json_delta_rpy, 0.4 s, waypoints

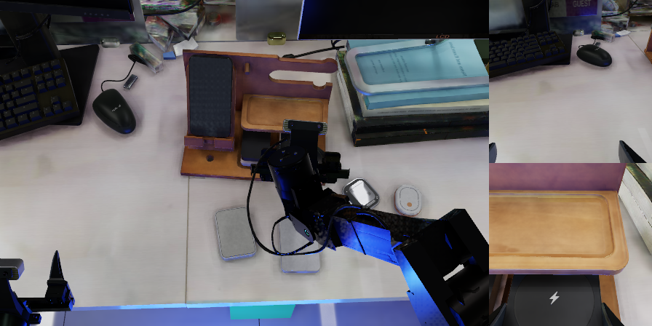R 462 -132 48, 86 -8 -51, -10 -100 0, 67. L 239 305 123, 97 1 -25, -1 -100 -5, 88. Camera -14 -13 854, 49 -2 -87, -3 -100 1

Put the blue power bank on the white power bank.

{"right": {"position": {"x": -152.0, "y": 8.0, "z": -3.4}, "rotation": {"roll": -0.5, "pitch": -0.2, "yaw": 1.1}, "grip": 0.53}, "left": {"position": {"x": 0.0, "y": 0.0, "z": 0.2}}}
